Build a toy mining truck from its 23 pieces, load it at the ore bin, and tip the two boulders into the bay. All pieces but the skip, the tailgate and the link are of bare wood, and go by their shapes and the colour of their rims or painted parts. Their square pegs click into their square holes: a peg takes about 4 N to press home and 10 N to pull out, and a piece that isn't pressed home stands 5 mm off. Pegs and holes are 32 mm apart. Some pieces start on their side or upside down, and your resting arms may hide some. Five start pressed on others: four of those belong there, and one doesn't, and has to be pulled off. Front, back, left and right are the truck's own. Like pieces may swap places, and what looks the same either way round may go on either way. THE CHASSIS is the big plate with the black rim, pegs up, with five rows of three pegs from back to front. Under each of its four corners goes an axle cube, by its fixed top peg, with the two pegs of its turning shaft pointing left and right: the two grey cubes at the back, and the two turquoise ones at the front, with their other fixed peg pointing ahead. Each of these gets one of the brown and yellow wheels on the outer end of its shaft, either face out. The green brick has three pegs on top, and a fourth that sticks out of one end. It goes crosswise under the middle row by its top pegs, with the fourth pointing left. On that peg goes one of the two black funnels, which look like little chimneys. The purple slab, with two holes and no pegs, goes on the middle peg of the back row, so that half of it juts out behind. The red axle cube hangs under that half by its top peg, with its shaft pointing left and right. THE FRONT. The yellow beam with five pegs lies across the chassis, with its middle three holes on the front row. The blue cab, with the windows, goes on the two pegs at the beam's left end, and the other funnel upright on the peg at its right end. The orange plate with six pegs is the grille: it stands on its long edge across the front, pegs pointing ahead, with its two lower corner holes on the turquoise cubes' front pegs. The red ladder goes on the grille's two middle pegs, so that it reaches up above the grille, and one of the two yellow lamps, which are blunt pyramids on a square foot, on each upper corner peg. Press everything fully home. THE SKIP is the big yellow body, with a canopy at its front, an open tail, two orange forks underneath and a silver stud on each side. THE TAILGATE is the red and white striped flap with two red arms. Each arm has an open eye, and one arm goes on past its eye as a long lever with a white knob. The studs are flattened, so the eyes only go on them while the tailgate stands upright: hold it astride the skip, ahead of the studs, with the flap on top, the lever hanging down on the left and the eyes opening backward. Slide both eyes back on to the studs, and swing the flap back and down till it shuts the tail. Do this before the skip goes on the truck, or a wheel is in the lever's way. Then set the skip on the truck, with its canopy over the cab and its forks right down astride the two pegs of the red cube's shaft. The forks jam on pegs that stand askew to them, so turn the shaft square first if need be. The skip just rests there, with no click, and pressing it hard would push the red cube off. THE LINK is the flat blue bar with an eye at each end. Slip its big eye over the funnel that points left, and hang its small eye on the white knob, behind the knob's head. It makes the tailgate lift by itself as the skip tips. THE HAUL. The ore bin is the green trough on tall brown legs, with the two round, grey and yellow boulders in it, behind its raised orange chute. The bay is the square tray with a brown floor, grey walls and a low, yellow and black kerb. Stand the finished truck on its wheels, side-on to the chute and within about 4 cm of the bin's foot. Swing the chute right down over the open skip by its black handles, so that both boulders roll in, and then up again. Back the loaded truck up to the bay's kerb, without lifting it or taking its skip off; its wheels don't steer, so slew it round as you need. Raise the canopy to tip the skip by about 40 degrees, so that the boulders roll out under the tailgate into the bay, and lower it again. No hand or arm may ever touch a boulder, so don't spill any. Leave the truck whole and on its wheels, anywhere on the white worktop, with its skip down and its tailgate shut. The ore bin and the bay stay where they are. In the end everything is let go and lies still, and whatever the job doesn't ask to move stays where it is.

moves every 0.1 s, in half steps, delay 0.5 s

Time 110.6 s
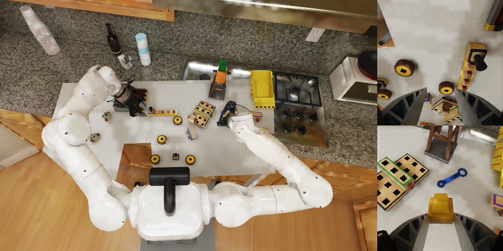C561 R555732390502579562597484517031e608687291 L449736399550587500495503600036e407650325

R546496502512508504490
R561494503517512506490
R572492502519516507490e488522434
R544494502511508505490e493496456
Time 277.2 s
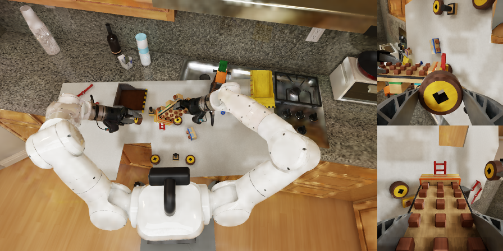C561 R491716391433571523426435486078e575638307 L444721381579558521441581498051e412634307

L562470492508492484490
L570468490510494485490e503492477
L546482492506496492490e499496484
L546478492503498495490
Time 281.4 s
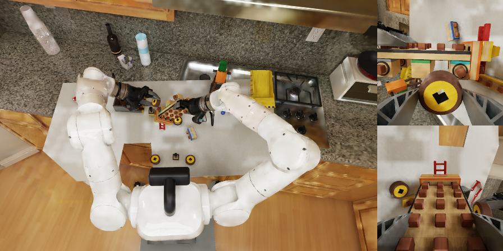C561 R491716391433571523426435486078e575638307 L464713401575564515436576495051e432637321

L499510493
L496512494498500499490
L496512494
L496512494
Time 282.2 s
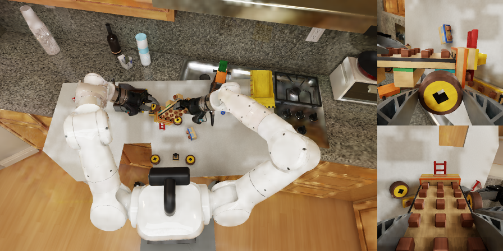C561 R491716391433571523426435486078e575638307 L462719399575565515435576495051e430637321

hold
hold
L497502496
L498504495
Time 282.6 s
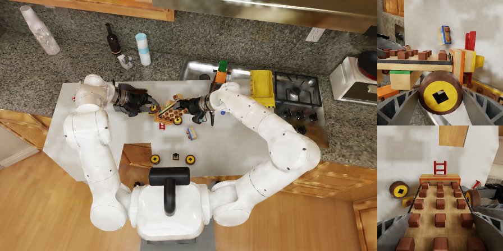C561 R491716391433571523426435486078e575638307 L462721398575565514435576495051e430638322

L500502496
L503502499
hold
hold
L503500499
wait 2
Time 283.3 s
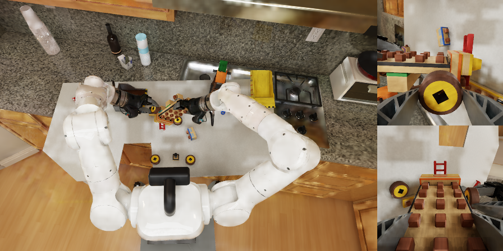C561 R491716391433571523426435486078e575638307 L462722397575565514435576494051e430638322

L502498501
L502500501
hold
L501502498
hold
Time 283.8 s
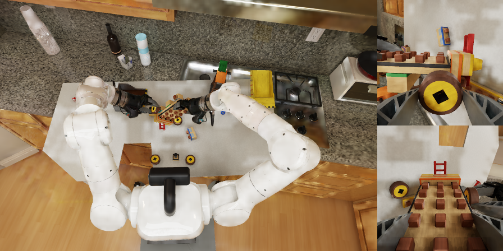C561 R491716391433571523426435486078e575638307 L462722397575565514435576494051e430638322

L503502499
L503500499
L506502501
L508506506
L504506504
L502504501
L503504499
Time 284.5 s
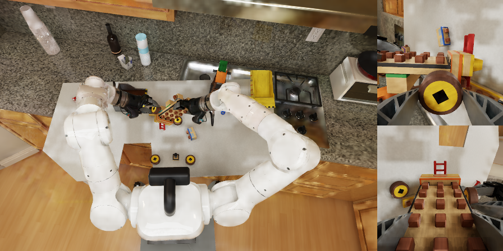C561 R491716391434571523425435486078e575638307 L463722397575565514435576494051e430637322

L503504499
L503504499
hold
hold
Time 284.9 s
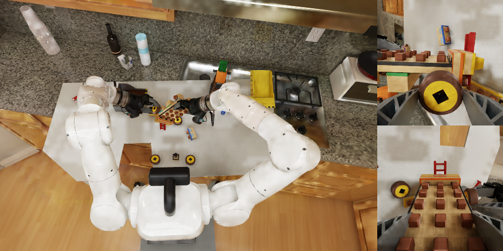C561 R492716392434571523425435486078e575638307 L463722398575565515435576494051e431638322

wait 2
L495494497
L487488498
L489490499
L497494501
R504502500 L500498500
R504502500 L501498503
L500498500
hold
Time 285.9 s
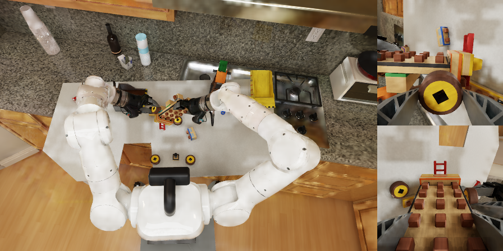C561 R491716391433571523426435486078e575638307 L462722397575565514435576494051e430638322

L500498500
L502498501
hold
L500500500
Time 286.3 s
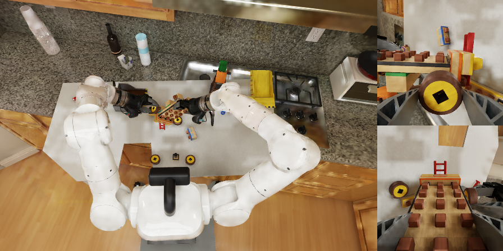C561 R491716391433571523426435486078e575638307 L462722397575565514435576494051e430638322

hold
L499502497
L501500498
L501500498
L504502502
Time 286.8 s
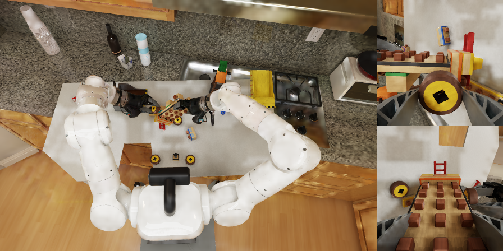C561 R491716391433571523426435486078e575638306 L463722397575565514435576494051e430638322

L506506505
L504504504
L502504501
R496498500
R496498500
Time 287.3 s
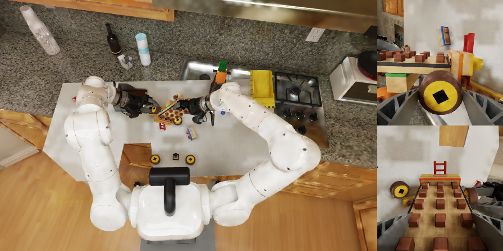C561 R492716391434571523425435486078e575638306 L463722397575565514435576494051e430638322

R496498500
hold
hold
hold
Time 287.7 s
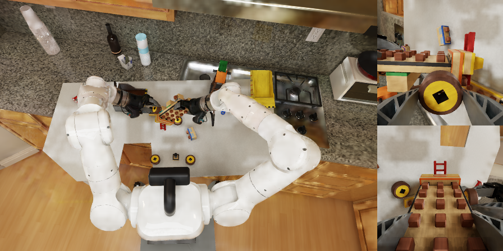C561 R492716391434571523425435486078e575638306 L463722398575565515435576494051e431638322

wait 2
L494494499
L486486497
L481482497
L479480497
R508506502 L485486499
R508506502 L492490503
R508506502 L495494502
R506504501 L496494500
R504504500 L496494500
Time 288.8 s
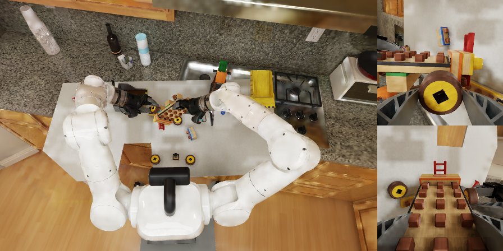C561 R491715391433570523426434485078e575638307 L461721397575565514435576494051e429638321

L495496502
L497498501
hold
hold
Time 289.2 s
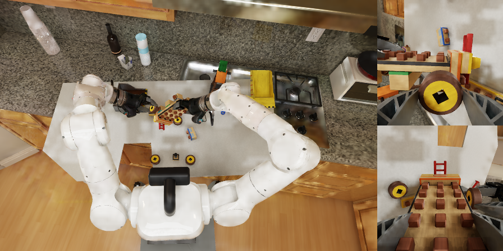C561 R491715391433571523426435486078e575638307 L460720397575565514435576494051e428637321

hold
L475516492
L452534485
L440544482
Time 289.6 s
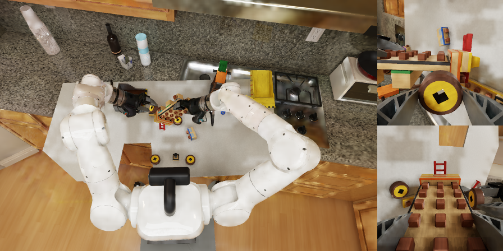C561 R491716391433571523426435486078e575638307 L460720397575565514435576494051e427637321

L468528489
L468526489
L455534482
L441544480
L466526488e463514498
L467520481e461508488
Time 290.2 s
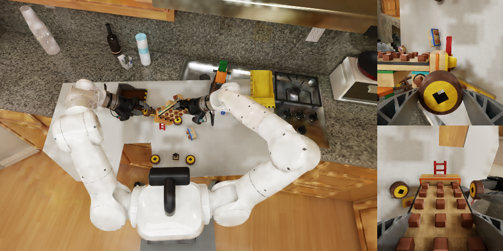C561 R491716391433571523426435486078e575638307 L451725394575565515435576495051e422639321

L458520468
L451522465
L501478467503490495490
L547436468509484491490
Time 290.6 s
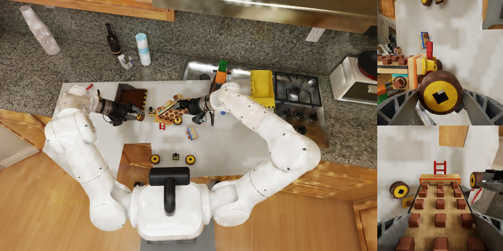C561 R491716391433571523426435486078e575638307 L443731391575565514435576494051e415642321

L574420467510482489490
L576428468508482488490
L579428472509482491490
L579428474509482491490
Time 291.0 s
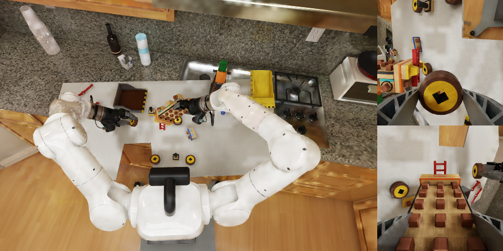C561 R491716391433571523426435486078e575638307 L435734385575565516436576493051e409641317

L580430473509484491490
L579432470509484491490
L580432468506486492490
L579434466506488492490
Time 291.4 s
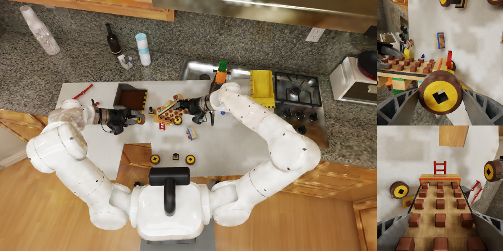C561 R491716391433571523426435486078e575638307 L449719381576557530443582491051e419630302

L578434463505490494490
L578436460504492497490
L562452459497508505490e524514420
L544470459492520512490e468500451
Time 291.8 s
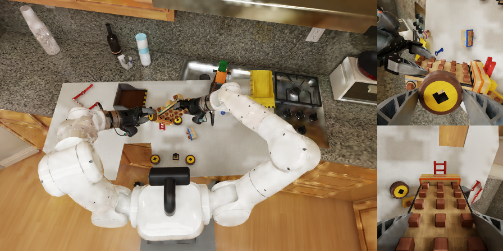C561 R491716391433571523426435486078e575638307 L465703377575549544450586490051e436623286

L511494487489528513490
L479528510488530516490
L464544532488524512490
L464542542491518509490
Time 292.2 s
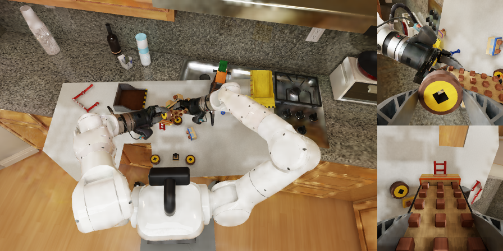C561 R491716391433571523426435486078e575638307 L479690371574544551454588489051e455624270

L462544546493516510490
L465542552495512506490
L470540557496508504490e447520581
L472542557496508504490
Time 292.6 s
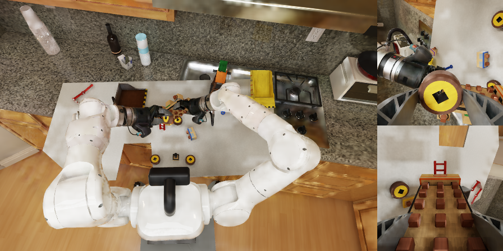C561 R491716391433571523426435486078e575638307 L480691367577556531443582491051e441622273

L475536559498508504490
L478534563498506504490
L482530560e536526580
L485524539
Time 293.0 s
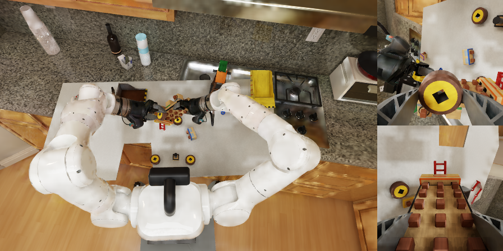C561 R491716391433571523426435486078e575638307 L473700376576562520438578493051e428624290

L486520533
L490516533
L493516532e527522545
L496510527498502499490e534518539
